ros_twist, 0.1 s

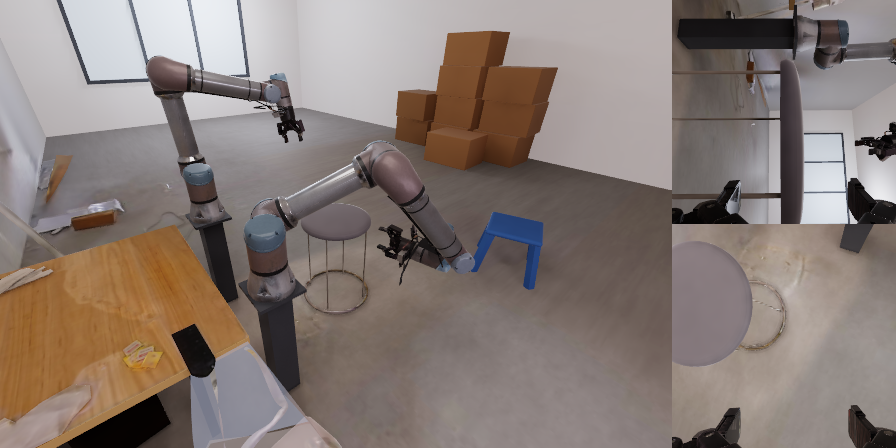R -498 -337 755, -12 16 -98, 38 -91 -19, 87. L -549 250 448, 22 -98 1, -1 0 100, 88. Camera 305 1029 1155, -54 -68 -49, -79 62 0

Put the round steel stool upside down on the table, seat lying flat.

right_twist: {linear: {x: 0.000, y: 0.000, z: 0.000}, angular: {x: 0.00, y: 0.00, z: 0.00}}
right_gripper: {position: 0.087}
left_twist: {linear: {x: 0.039, y: -0.176, z: 0.001}, angular: {x: 0.00, y: 0.00, z: 0.00}}
left_gripper: {position: 0.073}
